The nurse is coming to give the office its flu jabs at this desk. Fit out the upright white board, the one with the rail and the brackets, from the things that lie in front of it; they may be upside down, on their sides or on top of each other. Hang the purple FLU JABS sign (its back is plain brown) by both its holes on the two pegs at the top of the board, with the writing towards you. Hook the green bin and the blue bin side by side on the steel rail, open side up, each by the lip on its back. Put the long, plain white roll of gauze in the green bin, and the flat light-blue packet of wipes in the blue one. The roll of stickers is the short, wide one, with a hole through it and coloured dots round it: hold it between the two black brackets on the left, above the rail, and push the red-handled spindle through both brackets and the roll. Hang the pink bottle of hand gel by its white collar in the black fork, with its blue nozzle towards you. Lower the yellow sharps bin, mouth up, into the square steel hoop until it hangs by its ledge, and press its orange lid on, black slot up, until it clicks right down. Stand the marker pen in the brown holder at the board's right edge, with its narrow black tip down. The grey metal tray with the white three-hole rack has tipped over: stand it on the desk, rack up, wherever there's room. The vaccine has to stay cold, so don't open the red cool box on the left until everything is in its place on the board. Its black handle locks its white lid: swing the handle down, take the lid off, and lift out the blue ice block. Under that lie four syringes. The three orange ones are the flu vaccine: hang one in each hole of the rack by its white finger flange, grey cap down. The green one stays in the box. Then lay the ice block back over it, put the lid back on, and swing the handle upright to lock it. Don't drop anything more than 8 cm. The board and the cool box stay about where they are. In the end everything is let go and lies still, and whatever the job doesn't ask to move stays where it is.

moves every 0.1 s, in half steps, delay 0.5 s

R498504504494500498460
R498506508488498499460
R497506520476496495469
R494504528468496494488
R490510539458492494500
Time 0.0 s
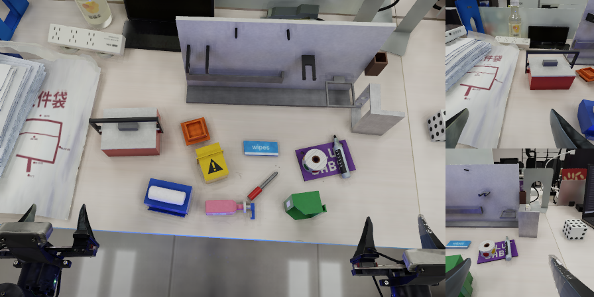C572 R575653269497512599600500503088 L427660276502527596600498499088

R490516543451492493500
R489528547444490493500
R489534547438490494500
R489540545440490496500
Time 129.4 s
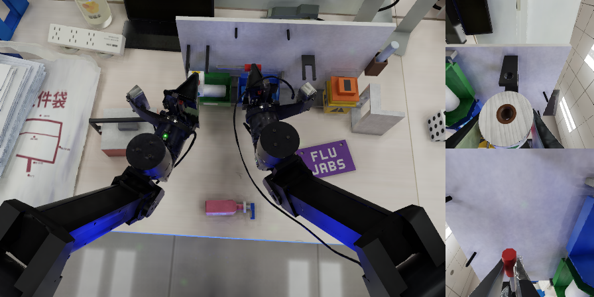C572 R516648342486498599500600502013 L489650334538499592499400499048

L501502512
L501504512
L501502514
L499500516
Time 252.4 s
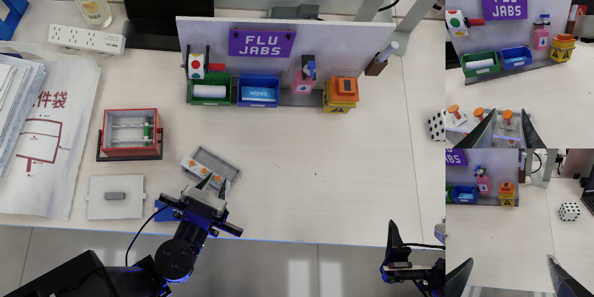C572 R577640266496549587600501505083 L500669291542514590591501458026

L474494459496506528500
L472502468493508545500
L473508478487514557500
L471516484484518565500
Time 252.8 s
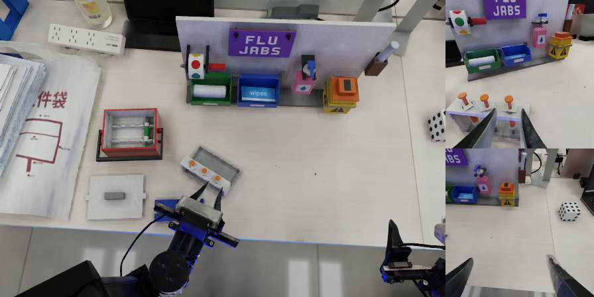C572 R577640266496549587600501505083 L497668284542515589590502457026

L471520490478524569500
L469520492476526572500
L463522492468530574500
L459522492462536576500
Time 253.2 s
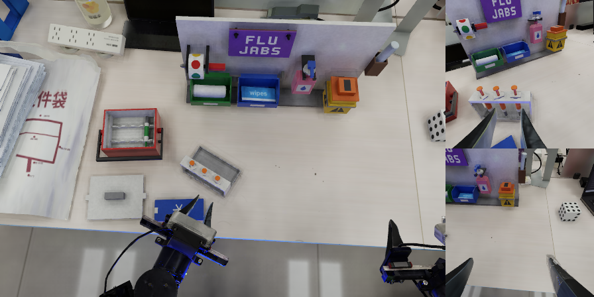C572 R577640266496549587600501505083 L493664278542525587587517453026

L453522491450542573500
L449524487442546572500
L447526485433550560500
L447528481429550550500
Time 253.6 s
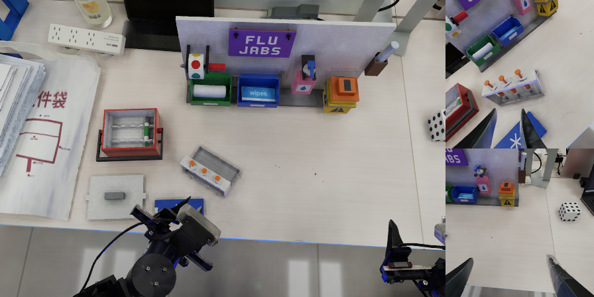C572 R577640266496549587600501505083 L489664278539553576566541438026

L459532480434544532500
L469536478439536520500
L483538479455526511500
L493536482468518504500
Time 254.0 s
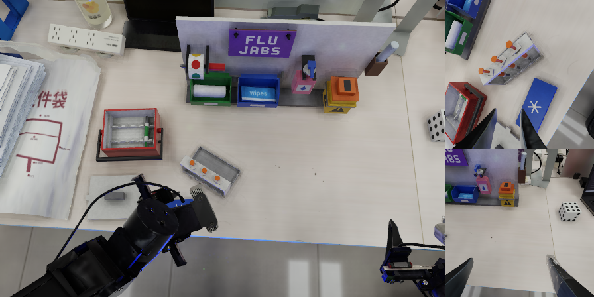C572 R577640266496549587600501505083 L481666279525586545531537412026

L499526486482510501500
L501516490490506499500
L502506492
L502504492
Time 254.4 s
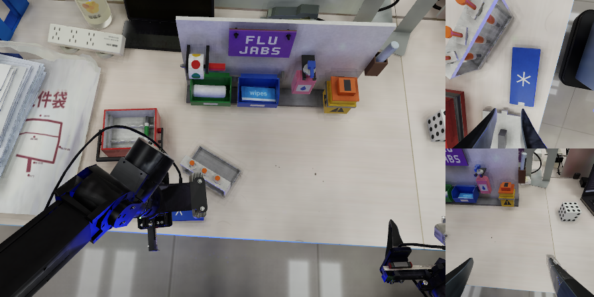C572 R577640266496549587600501505083 L475672279516598507508506401026

L500504492
L499504490
L499502490
L499502490
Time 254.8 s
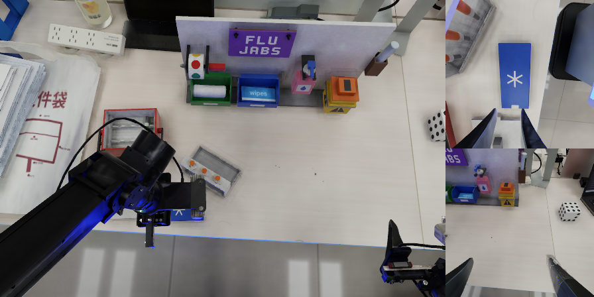C572 R577640266496549587600501505083 L475675278516599501504500400026

L500502492
L498502494
hold
hold
hold
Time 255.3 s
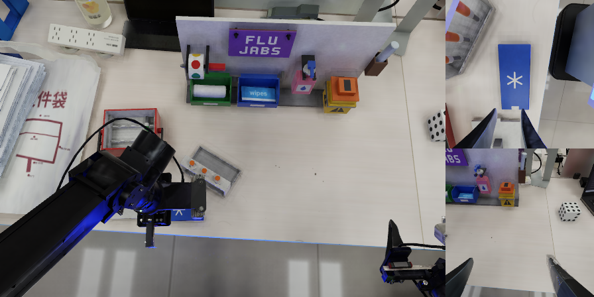C572 R577640266496549587600501505083 L476675278516599500503499400026

hold
L500500500500500500540
L500500500500500500540
L500500500500500500533
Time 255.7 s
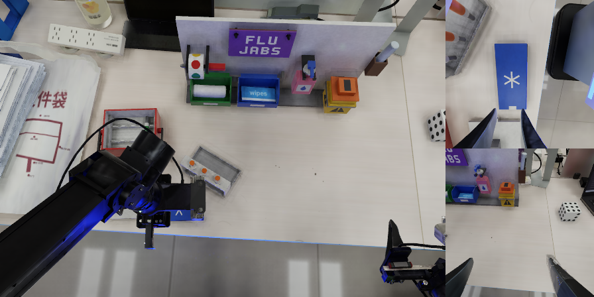C572 R577640266496549587600501505083 L475675277516599498503498400026

L500500500500500500514
L500500500500500500505
hold
hold
hold
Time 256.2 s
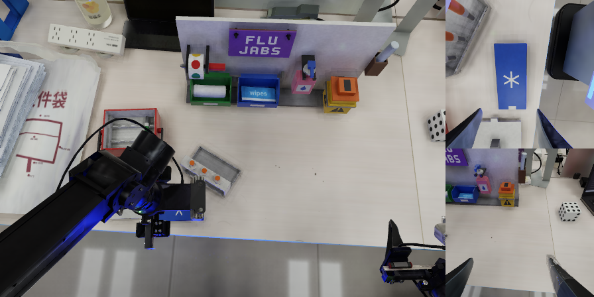C572 R577640266496549587600501505083 L475675277516599498503498400067

L502508500
L502516502
L506534504
L510546505
L512552507
L514550507
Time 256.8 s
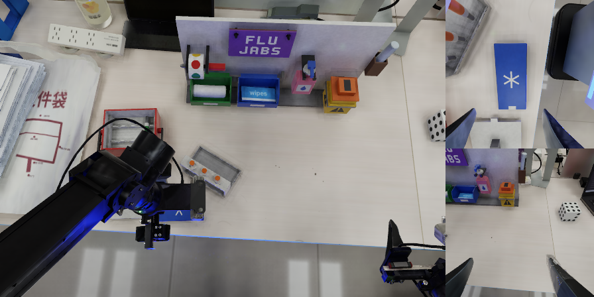C572 R577640266496549587600501505083 L475676277516599498503498400072

L512536507
L510522505
L506508506
L504502504
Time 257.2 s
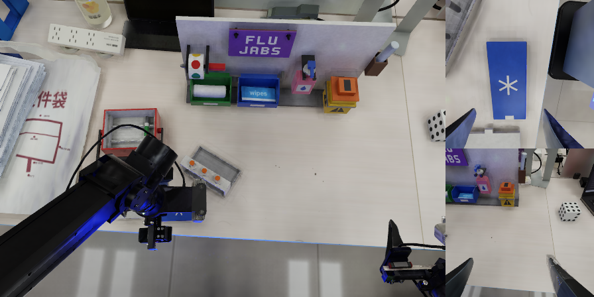C572 R577640266496549587600501505083 L476684277515599497503496400072

L502500504
L502500504
hold
hold
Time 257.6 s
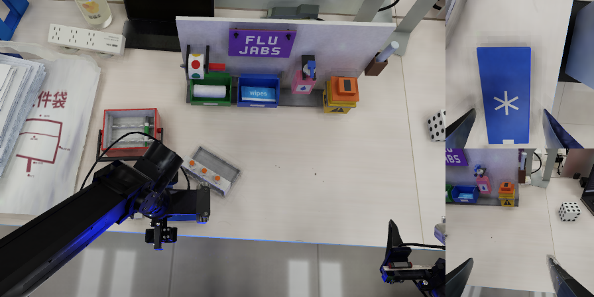C572 R577640266496549587600501505083 L477689277516599498503497400072

hold
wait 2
L500500502502500500462
L500500502502500500462
L500500500502500500475
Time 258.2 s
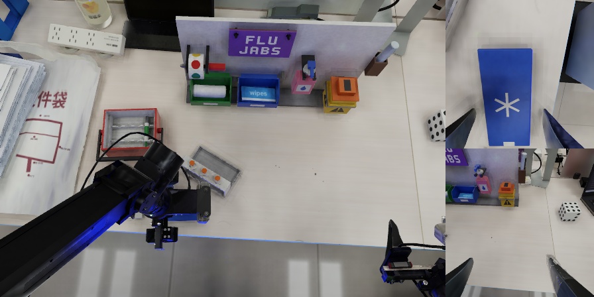C572 R577640266496549587600501505083 L477689278516599498503497400072

L498500498500500502490
L498500500500500502490
L498500498500500502490
hold
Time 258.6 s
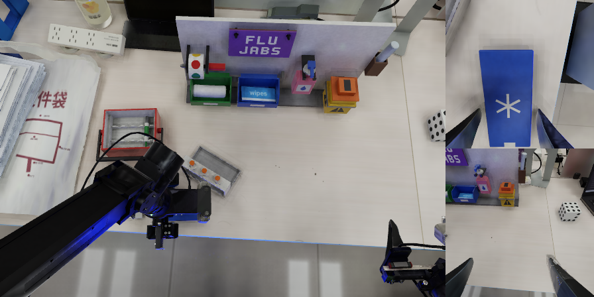C572 R577640266496549587600501505083 L478689278517599499503498400046

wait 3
L498490500
L498478500
L496450500
L498426502
L481408517
L462404528
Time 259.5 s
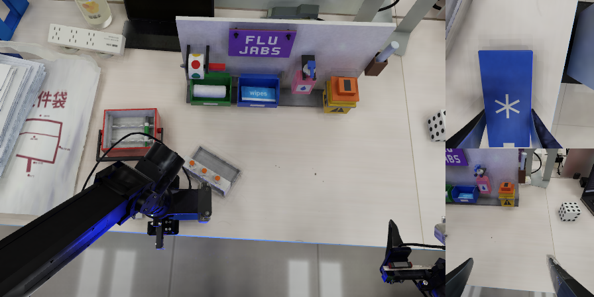C572 R577640266496549587600501505083 L477689278516599499503498400046

L441414558
L434426576
L430454596
L430474604498504498490
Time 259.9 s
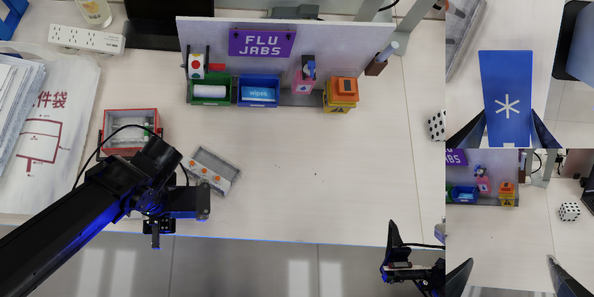C572 R577640266496549587600501505083 L476677279515599499503499400046

L440498604
L450512601498504496490
L467530582498504494490
L478540567500504494490
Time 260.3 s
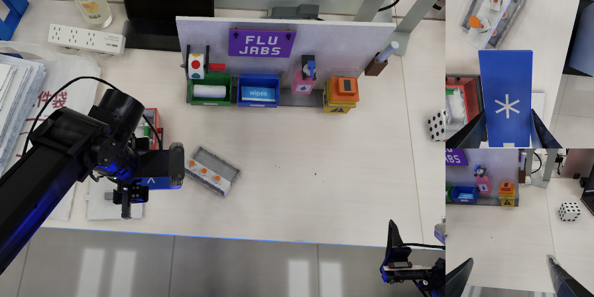C572 R577640266496549587600501505083 L463663294514599500506500400046

L492540543500504494490
L504536530502502492490
L507520518504502492490
L507510512504502494490
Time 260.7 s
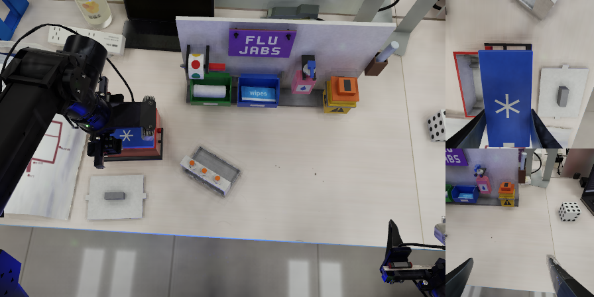C572 R577640266496549587600501505083 L451666314513599499506498400046

L506502506
L506502504
L506500504
L506500504
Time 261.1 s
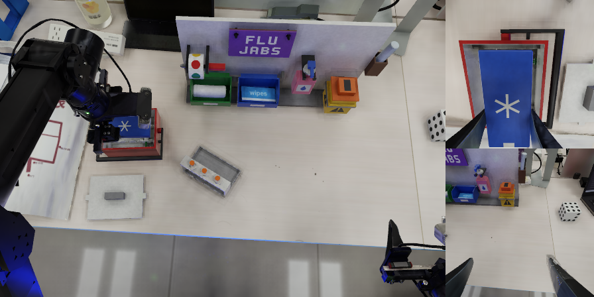C572 R577640266496549587600501505083 L449673319514599498504497400046

L506500504
L506498504
L506498502
hold
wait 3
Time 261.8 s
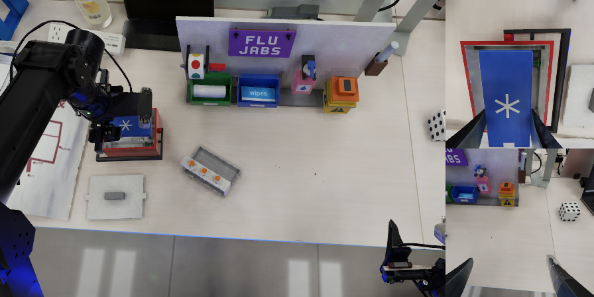C572 R577640266496549587600501505083 L450674320515599499504498400046

L500506500502500498490
L500512500
L498510502504500498490
hold
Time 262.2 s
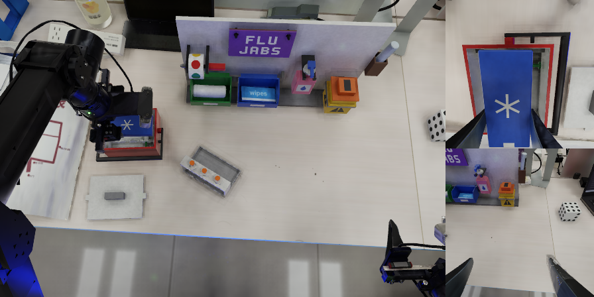C572 R577640266496549587600501505083 L450674320516599499504498400046

L500496502
L502492500
L502494500
L502494500
L502494500
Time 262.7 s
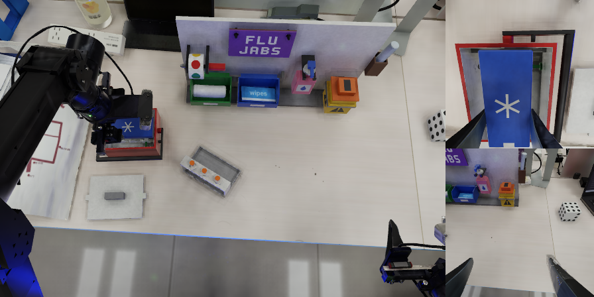C572 R577640266496549587600501505083 L450677320517599499504499400046

L502496500
hold
hold
hold
L500504500
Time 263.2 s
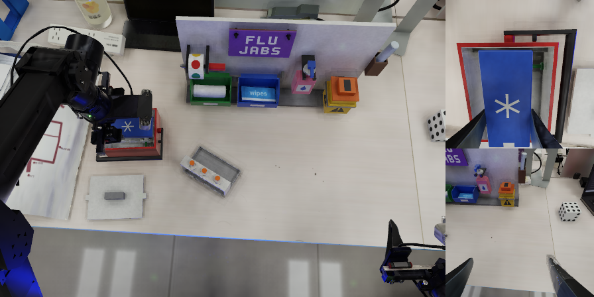C572 R577640266496549587600501505083 L450676320517599500504499400046

L500510500
L500512500
L500514500
L500514500
L500516502
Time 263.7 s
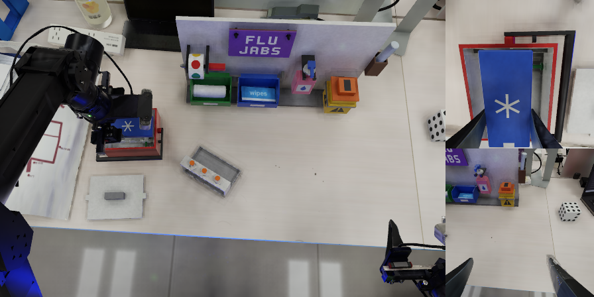C572 R577640266496549587600501505083 L450676320517598500504500400046

L500518502
L500518502
L500514500
L500510500
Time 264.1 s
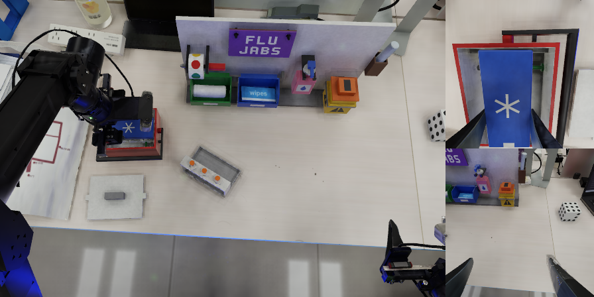C572 R577640266496549587600501505083 L450678320517598500504500400046

L500508498
L500508498
L500508500
L500508500
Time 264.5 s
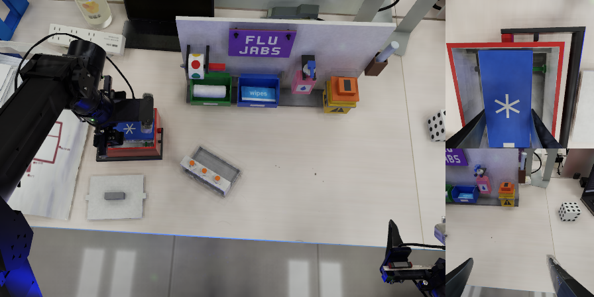C572 R577640266496549587600501505083 L450680320517598501504501400046

L500504500
hold
hold
L500500500500498500514
L500500500500498500512
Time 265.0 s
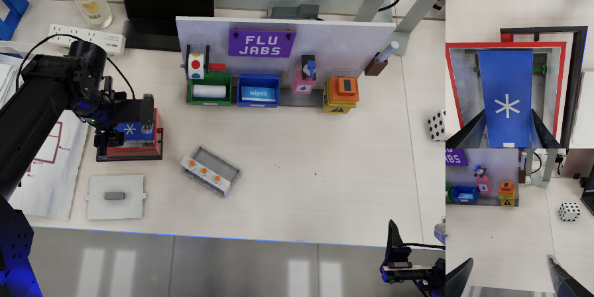C572 R577640266496549587600501505083 L450681320517598501503500400046

L498492500500500500508
L496484498
L492464496
L488448495
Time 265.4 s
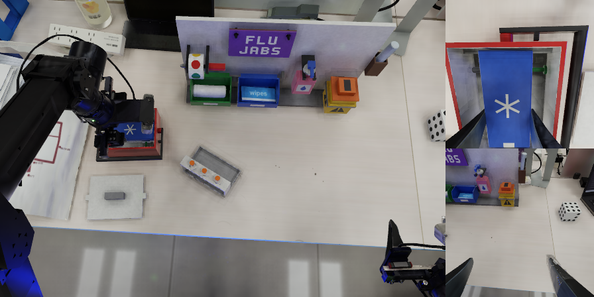C572 R577640266496549587600501505083 L450681320517598501504500400048

L483430487496486500500
L483420477494474502500
L485424455488446505500
L486434439484424507500
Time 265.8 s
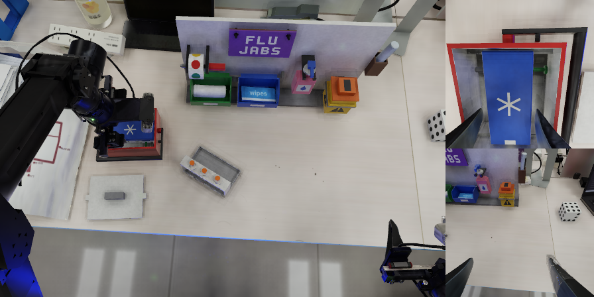C572 R577640266496549587600501505083 L450679320517598500504500400056

L488454425483406511500
L489472418483398511500
L491490416485394513500
L493500418489392513500
